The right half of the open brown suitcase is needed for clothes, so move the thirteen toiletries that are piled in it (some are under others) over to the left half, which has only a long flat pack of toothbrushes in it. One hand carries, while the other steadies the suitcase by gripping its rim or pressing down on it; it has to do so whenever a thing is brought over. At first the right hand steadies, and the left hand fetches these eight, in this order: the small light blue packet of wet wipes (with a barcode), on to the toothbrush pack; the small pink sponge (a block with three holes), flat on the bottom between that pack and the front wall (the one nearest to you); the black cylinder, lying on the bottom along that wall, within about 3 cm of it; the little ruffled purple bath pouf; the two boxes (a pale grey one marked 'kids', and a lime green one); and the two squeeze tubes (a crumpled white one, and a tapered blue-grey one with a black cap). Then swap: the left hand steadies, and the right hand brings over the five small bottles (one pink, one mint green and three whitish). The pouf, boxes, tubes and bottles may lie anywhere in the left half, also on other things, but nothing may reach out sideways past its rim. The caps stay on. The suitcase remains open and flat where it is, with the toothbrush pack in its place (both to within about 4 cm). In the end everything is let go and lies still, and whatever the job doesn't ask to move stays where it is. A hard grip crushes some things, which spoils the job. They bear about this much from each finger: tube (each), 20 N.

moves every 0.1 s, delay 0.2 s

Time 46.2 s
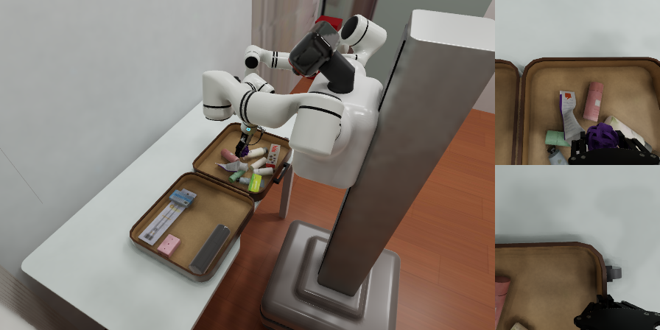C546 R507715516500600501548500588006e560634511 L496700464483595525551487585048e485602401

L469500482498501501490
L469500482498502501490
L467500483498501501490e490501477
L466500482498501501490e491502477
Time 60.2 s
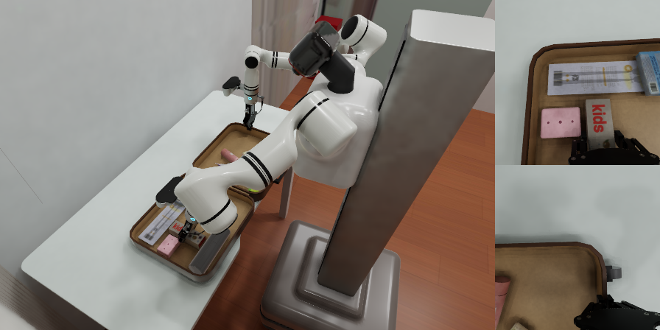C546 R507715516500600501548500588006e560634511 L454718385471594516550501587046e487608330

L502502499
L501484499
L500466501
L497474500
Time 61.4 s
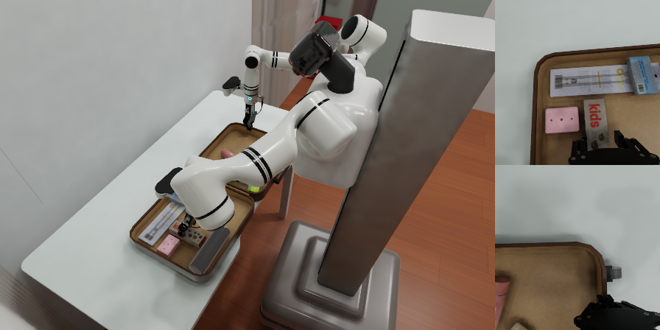C546 R507715516500600501548500588006e560634511 L457710386471595515554503584045e486603329

L525493526496515501500
L527493527496516501500
L526493527496516500500
L526493527496516500500
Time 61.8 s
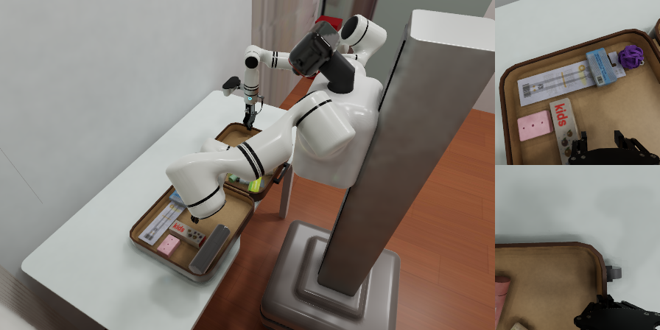C546 R507715516500600501548500588006e560634511 L467707395474596514571509570045e482604337

L527493526496516500500
L528493527496516500500
L528493527496516500500
L528493527496516500500
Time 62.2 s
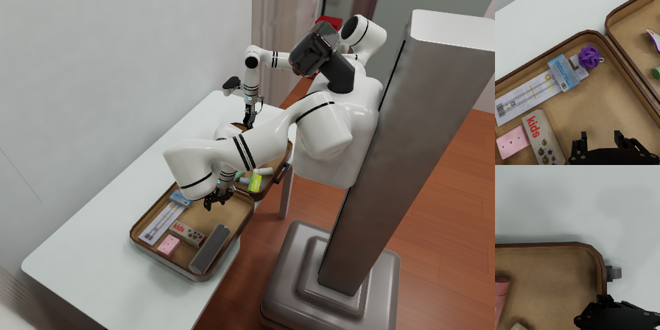C546 R507715516500600501548500588006e560634511 L478705405477596513584513552045e477606348

L528493526496516500500e499509538
L529493526496516500500e501509540
L530493526496516500500
L528493526495516500500
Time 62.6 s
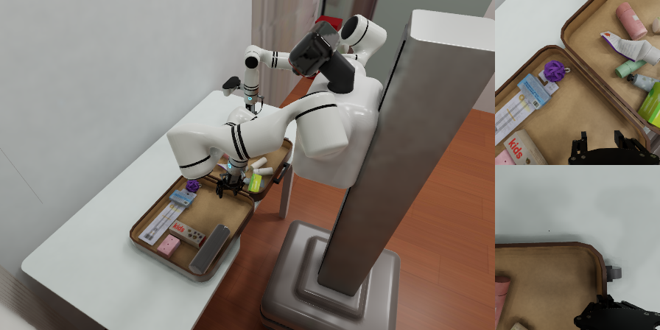C546 R507715516500600501548500588006e560634511 L488702414479597511593516532045e476608363

L528493526495515500504
L529493526496515500500
L518496516498510500500
L515497514498509500500
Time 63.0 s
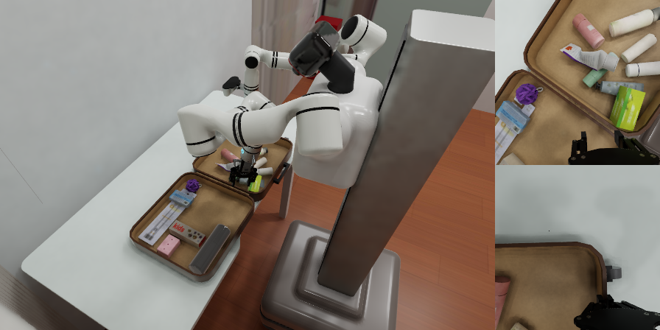C546 R507715516500600501548500588006e560634511 L499699423481598509598518510047e477608380

L515496514497509500500
L519495517498509500500
L511498509498506500500
L509498507499505500500
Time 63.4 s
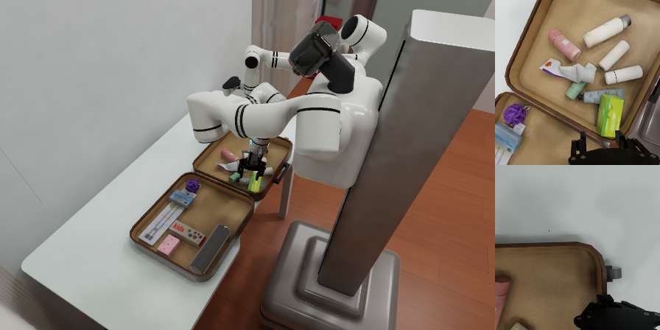C546 R507715516500600501548500588006e560634511 L505697429482598508598518497048e480608389

L509498508499504500500
L510498509499505500500
L508498507499504500500
L507498506499504500500
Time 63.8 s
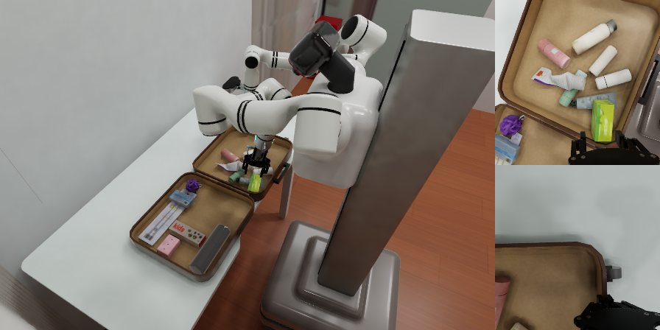C546 R507715516500600501548500588006e560634511 L509697432482598507598518490048e482607395

L507498506499504500500
L507498506499503500500
L507499505499503500500
L504499503
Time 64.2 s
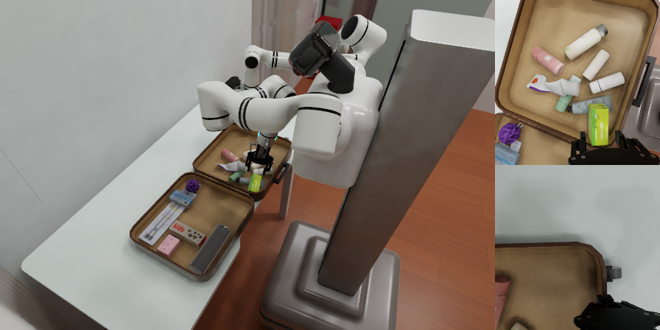C546 R507715516500600501548500588006e560634511 L511696435482598506597518484048e484606398

L502500502
hold
hold
hold
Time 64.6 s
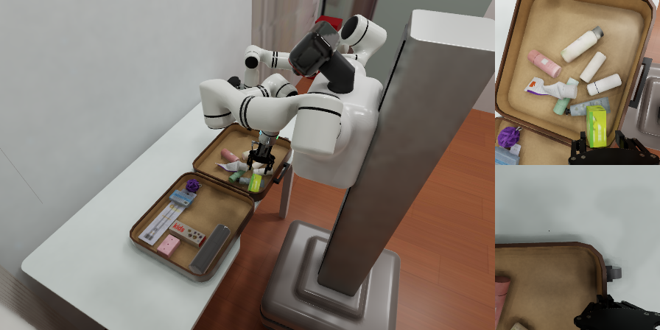C546 R507715516500600501548500588006e560634511 L512696435482598506597518482048e485606400

L501511503500500498500
L500522506499500496500
L499528505499499496500
L499528504500499497500
L499526502
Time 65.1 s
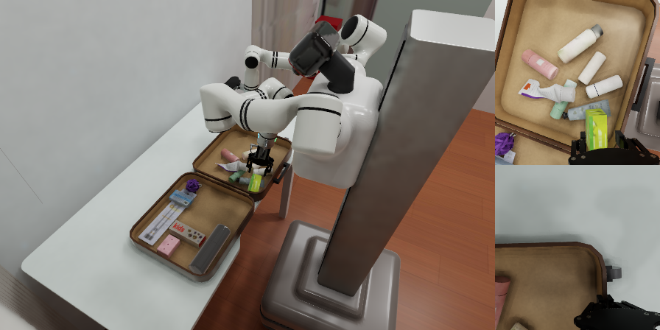C546 R507715516500600501548500588006e560634511 L512701437485599505597515482048e485609399

L499524502
L500518501
L501512501
L501505501500500500470
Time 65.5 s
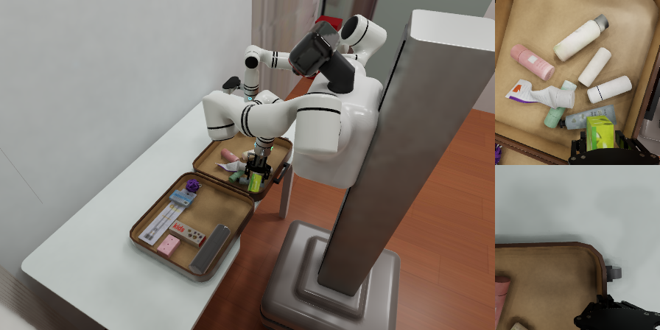C546 R507715516500600501548500588006e560634511 L511711438487599505597514482048e487614397

L501502500500500500470
L501501500500500500480
L500500500500500500489
L500500500500500500489
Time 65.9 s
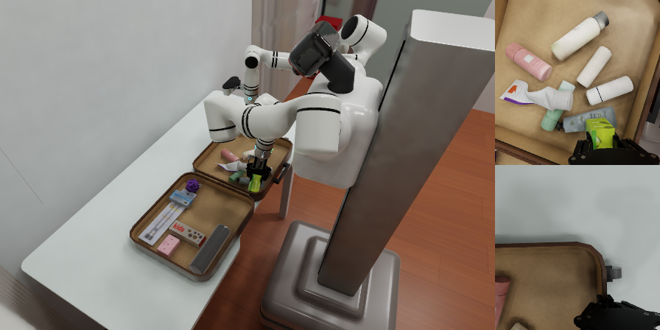C546 R507715516500600501548500588006e560634511 L511714438487599505597514482030e487615397

L500500500500500500489
L500491500
L500482500
L499472500
L498466499
L497478500
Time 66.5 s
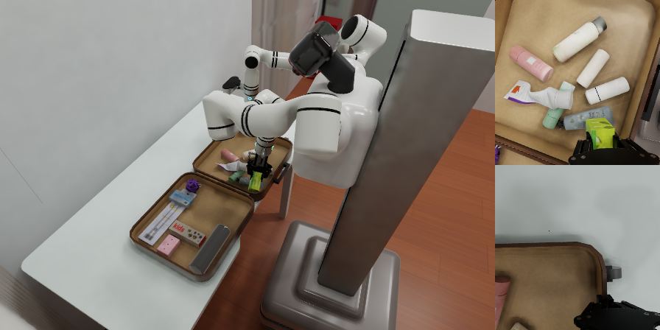C546 R507715516500600501548500588006e560634511 L512709438488599505598513482030e487613397

L497493500
L499499499
hold
hold
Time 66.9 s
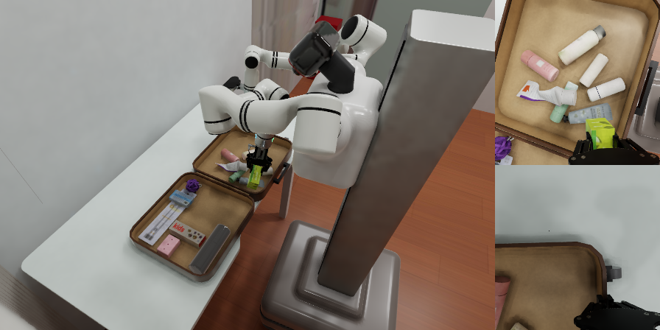C546 R507715516500600501548500588006e560634511 L511702438487599505597514482030e484609397

L487495494499504499490
L475490489497508499490
L466491486498506500490
L467495486499505499490
L467498485499504499490
L466499485499502500490
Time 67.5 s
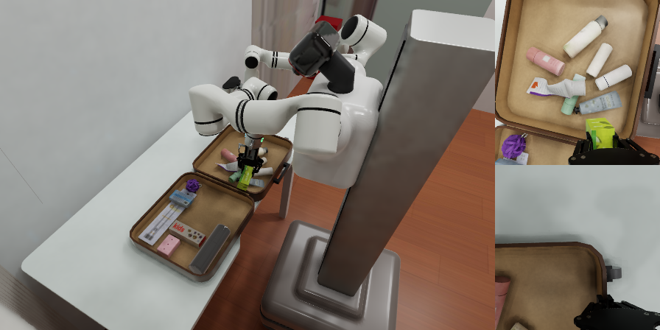C546 R507715516500600501548500588006e560634511 L502699434489599503595512471030e480605391

L466500484498503500490
L466500484498504499490
L466500484498504499490
L466500484498504500490
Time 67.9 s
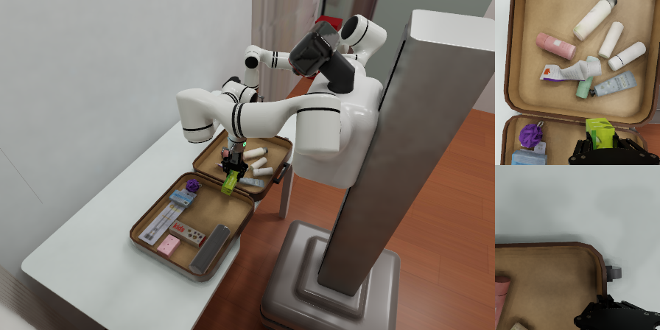C546 R507715516500600501548500588006e560634511 L489699428490599502592510463030e475601381

L467500485498504500490
L467500485498504499490
L467500485498505499490
L467500486499504500490
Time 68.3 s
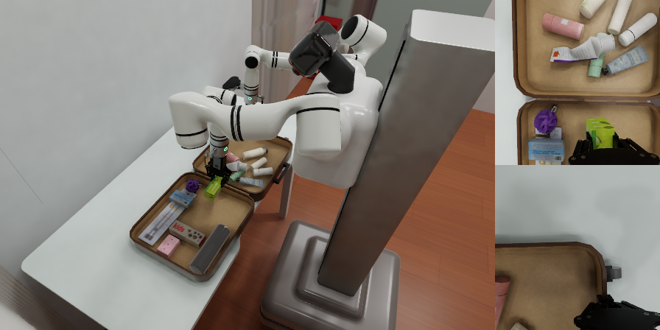C546 R507715516500600501548500588006e560634511 L476699422491600499589508454030e473598374

L468500485499504500490
L468499485498505499490
L467499485498504499490
L467500486499503499490
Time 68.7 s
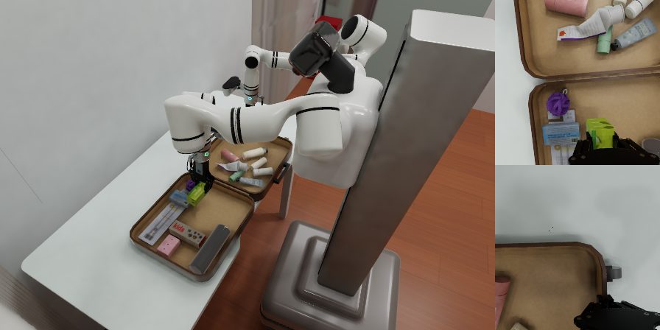C546 R507715516500600501548500588006e560634511 L465699416491600498585506447030e473597369

L468501485499503500490
L468501485499503500490
L469503486499504499490
L470505486498505499490
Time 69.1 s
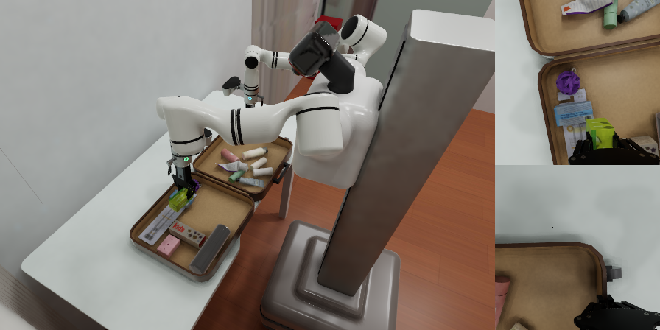C546 R507715516500600501548500588006e560634511 L451699410492600496580504441030e473597367

L476514489498507499490
L480521492498508499490
L491527497499504499490
L499527501
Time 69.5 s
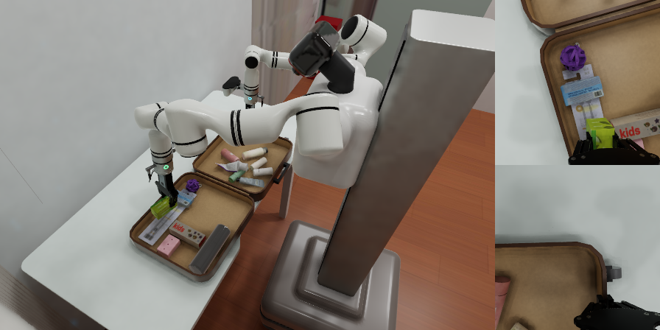C546 R507715516500600501548500588006e560634511 L437702403492599493573501432030e473600370

L503518502
L501511500
L500509500
L500506500500500500514
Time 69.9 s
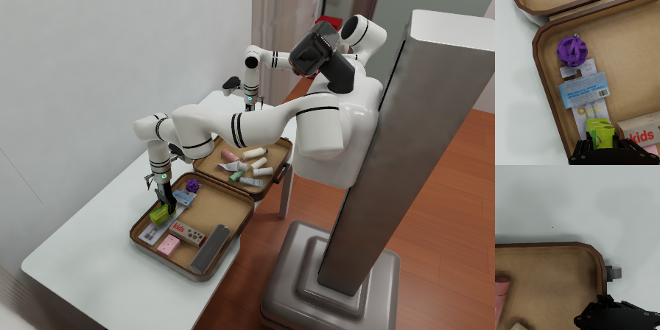C546 R507715516500600501548500588006e560634511 L436710403493600493572500431030e475606374

L501503500500500500513
L500501500500500500509
hold
hold
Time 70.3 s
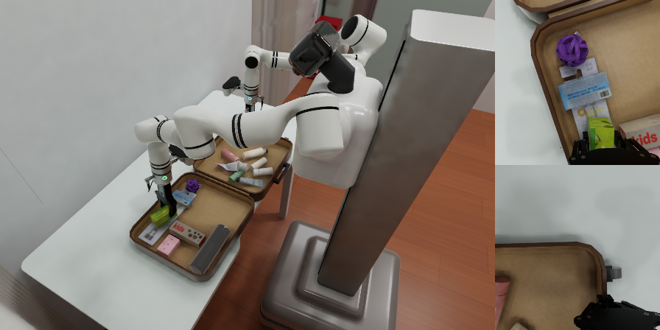C546 R507715516500600501548500588006e560634511 L436712403493599493572500431041e476607375

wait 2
L500485500
L500469500
L497475499
L496490498
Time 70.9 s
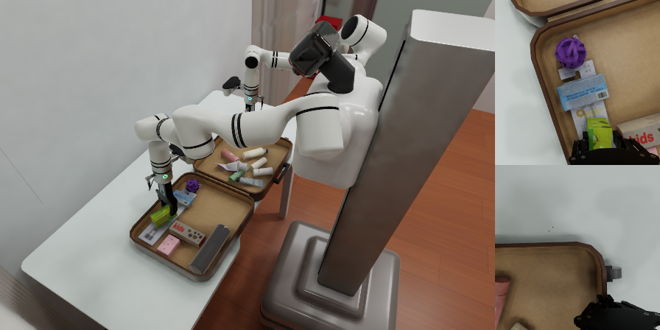C546 R507715516500600501548500588006e560634511 L437709403494600493572499430041e475606374

L499498499
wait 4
L511498509500505499500
L522497519500511498500
L528496524501514497500
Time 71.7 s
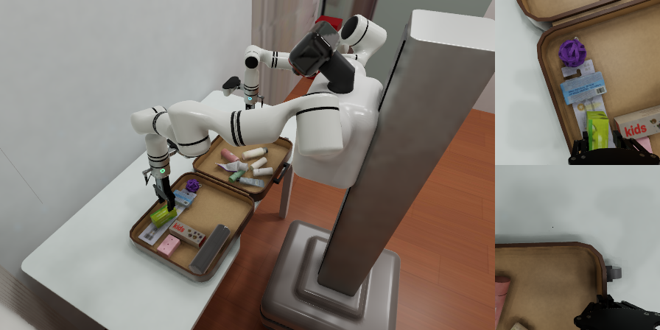C546 R507715516500600501548500588006e560634511 L436704404493600493571500430041e474602372

L527496523501513497500
L527496522500513498500
L528496524501513498500
L529496524501514497500
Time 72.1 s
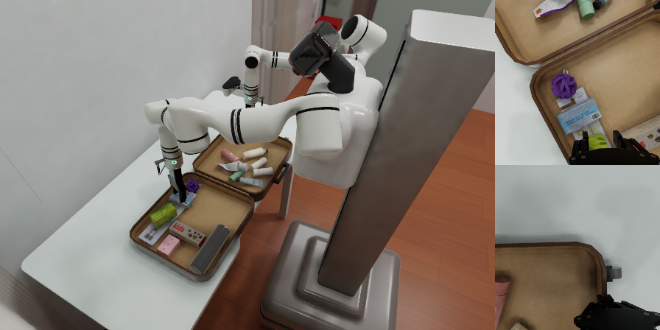C546 R507715516500600501548500588006e560634511 L447703412496600495558498418041e474601373

L528496524500513497500
L529496526501513497500
L530497526501514497500
L530497524501514498500
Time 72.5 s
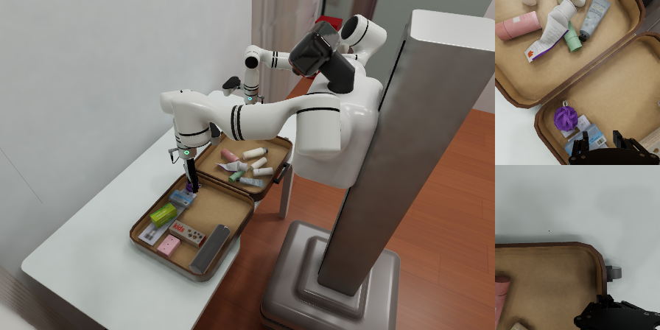C546 R507715516500600501548500588006e560634511 L458701422499600496542497409041e474600378

L530496525501513497500
L529496525501513497500
L529497525501513497500
L531497524501514497505
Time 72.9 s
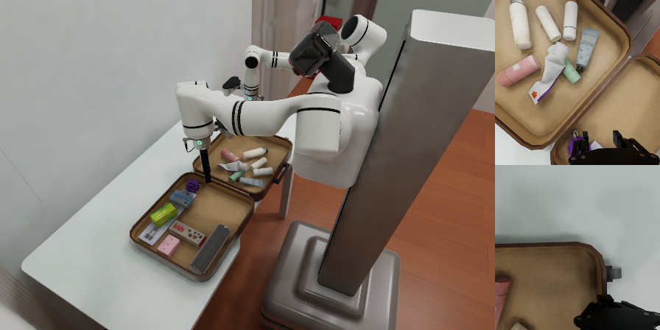C546 R507715516500600501548500588006e560634511 L469699432502600498524497403041e476600384

L530497524501513498505
L530496524500513498500
L530496525500513497500
L519498515500508498500
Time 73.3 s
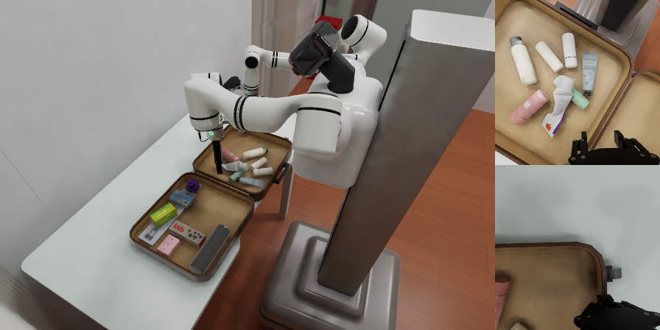C546 R507715516500600501548500588006e560634511 L480697441504600498505498400045e479600392

L517499512501507498500
L517498513501508498500
L519498516500508498500
L512500509500505499500
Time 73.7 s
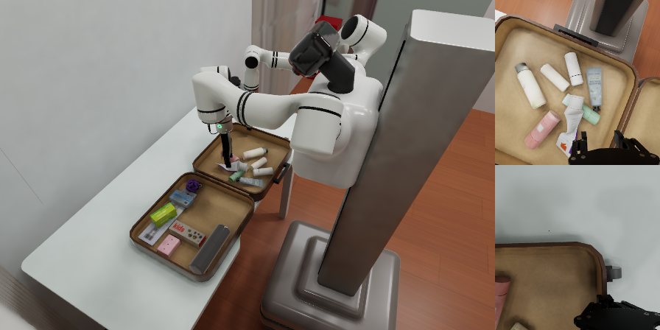C546 R507715516500600501548500588006e560634511 L488696448507600498492499400045e482600398

L511500507500504499500
L510499507500504499500
L511499508500504499500
L509500506500503500500
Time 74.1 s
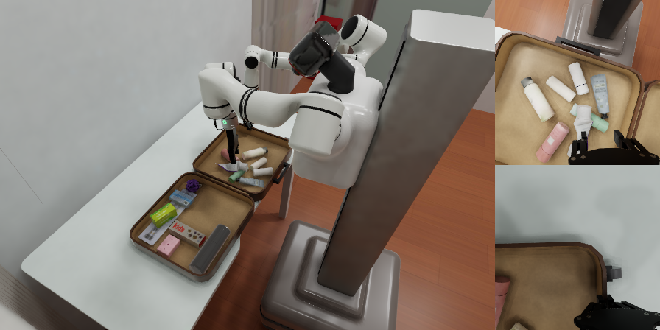C546 R507715516500600501548500588006e560634511 L492696452509600498485499401045e485600402

L508500505500503500500
L507500505500503499500
L506500505500503499500
L507500505
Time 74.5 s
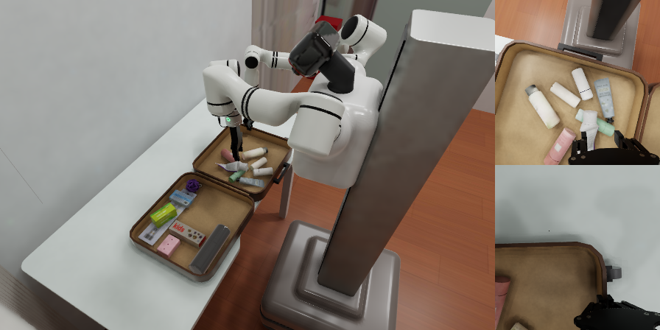C546 R507715516500600501548500588006e560634511 L495695454509600498480499402045e487600405

L506500503
L503500501
hold
hold
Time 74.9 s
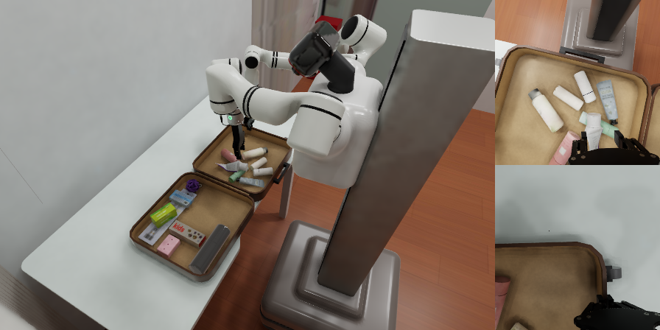C546 R507715516500600501548500588006e560634511 L497695456509600497478500402045e489601407

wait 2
L503512500501503501500
L503523500501505502500
L504529499500504501500
L504529500501502501500
L504528499
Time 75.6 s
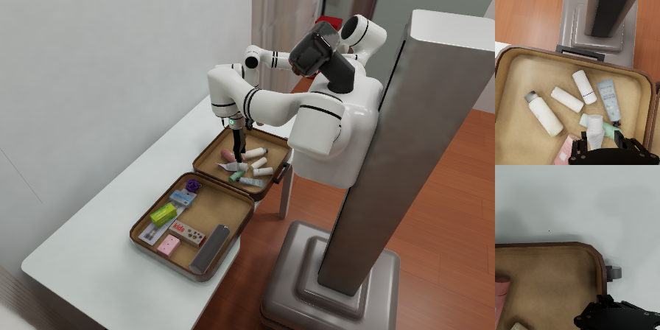C546 R507715516500600501548500588006e560634511 L498701456508600498474500403045e490603407

L504526499
L502519499
L502513499
L501506499500501500494
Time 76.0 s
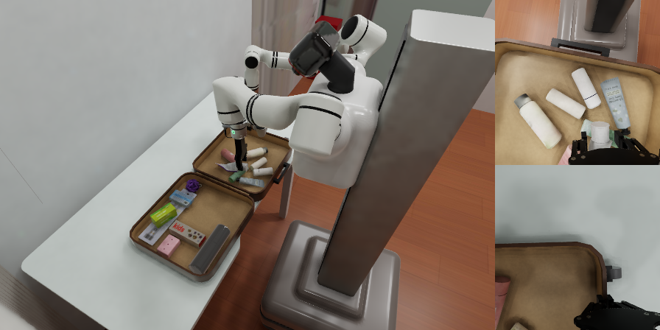C546 R507715516500600501548500588006e560634511 L499711456507600499473501404045e492609407

L500502499500501500494
L499500500500500500488e500495503
L499500500500500500488e500494503
L498498502500500500488
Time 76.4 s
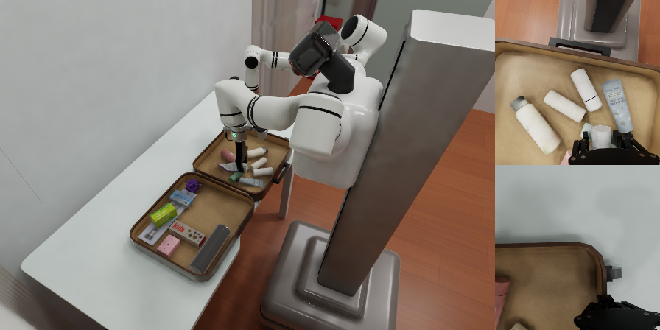C546 R507715516500600501548500588006e560634511 L499713456507600499472501404041e493611408

L498499501500500501488
L500500500500500500488
L502500500500500500489
L499491500500499500493
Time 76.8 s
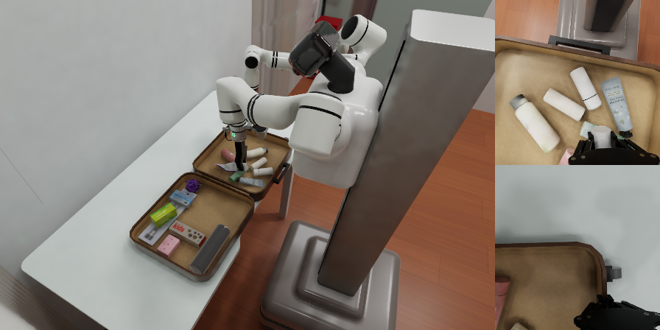C546 R507715516500600501548500588006e560634511 L499713456507600498472500404024e493609408

L499482500500500500494
L498472500500500500494
L498466500500500500504
L498477501
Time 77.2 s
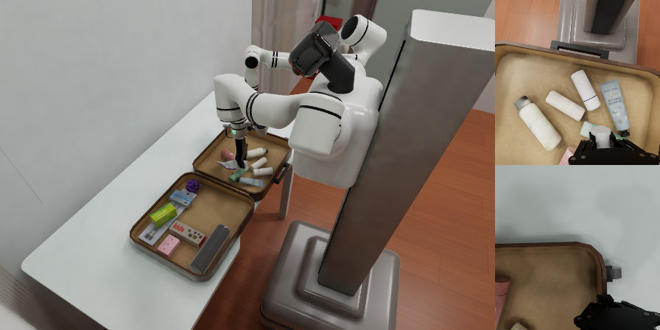C546 R507715516500600501548500588006e560634511 L499708455507600498472500404021e492607408

L497492500
hold
hold
hold
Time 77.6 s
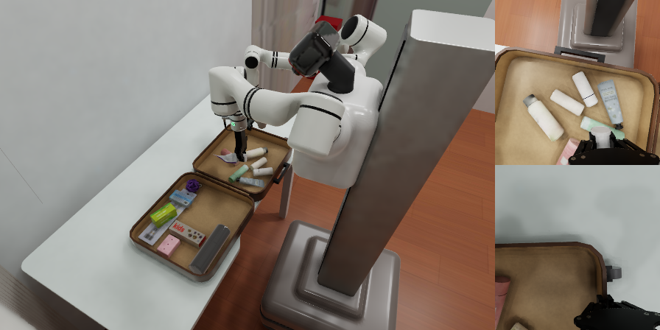C546 R507715516500600501548500588006e560634511 L499701456507600498472501404021e488602406

L496493488502500500500
L490486477503500501500
L482488471503500501500
L481492470503500501500
L482497468503499500500
L482498468
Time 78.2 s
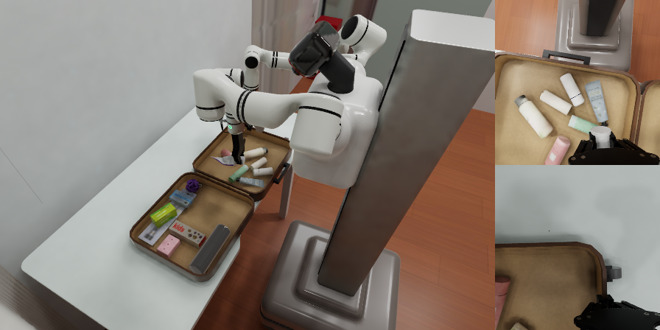C546 R507715516500600501548500588006e560634511 L496697447507600502471504404021e481599396

L482499467502499501500
L483499468503500501500
L483500467503499500500
L483501467503499500500
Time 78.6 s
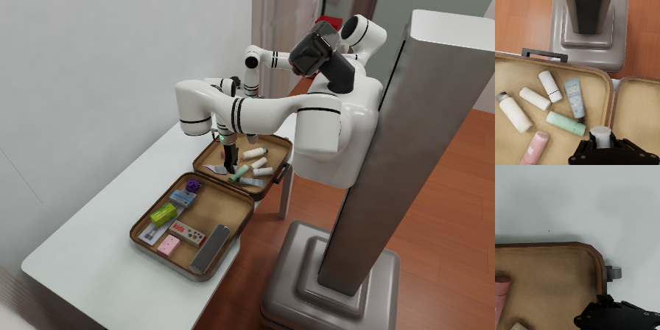C546 R507715516500600501548500588006e560634511 L491696436507600505471507405021e475597383

L484501467503499500500
L484500467503499500500
L483500467
L483500467502499501500
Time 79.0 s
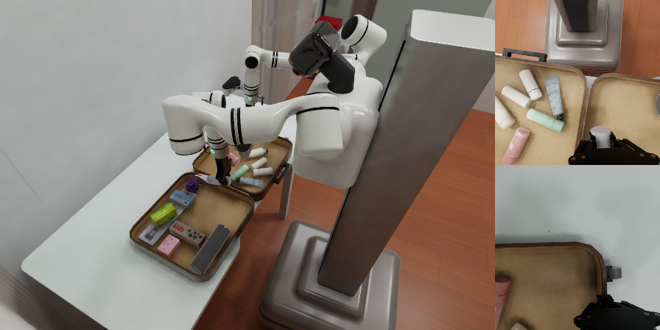C546 R507715516500600501548500588006e560634511 L485696421507599510470512405021e473595364

L485501468503499501500
L485502467503499500500
L484504467503498500500
L485507467502498500500
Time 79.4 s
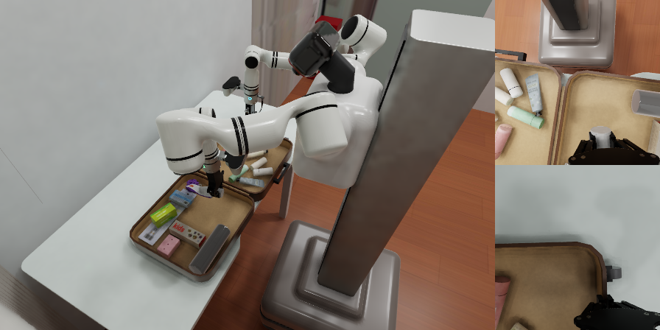C546 R507715516500600501548500588006e560634511 L479697408507599513469515406021e475593349

L487513470503499500500
L487517473504498500500
L490524476503498500500
L492528481503498500500
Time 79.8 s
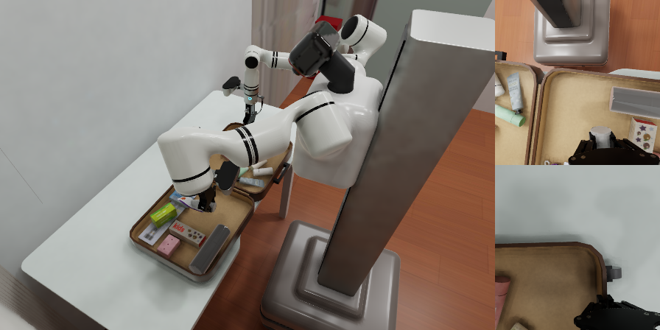C546 R507715516500600501548500588006e560634511 L473701397506598518468519407021e479593337

L498530491
L502528497
L503517503
L502510503
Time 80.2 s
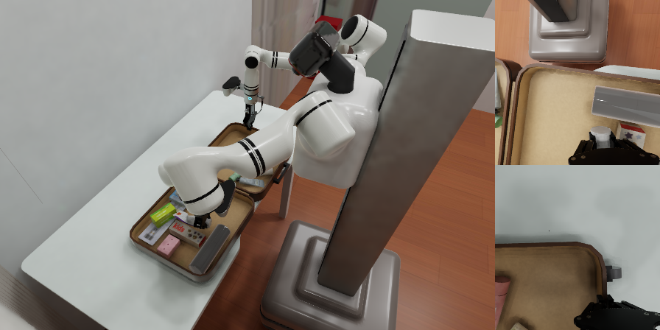C546 R507715516500600501548500588006e560634511 L470711390506598521470522407021e482599333

L500508502
L500506501500500500519
L501503501500500499519
L500501500500500500513
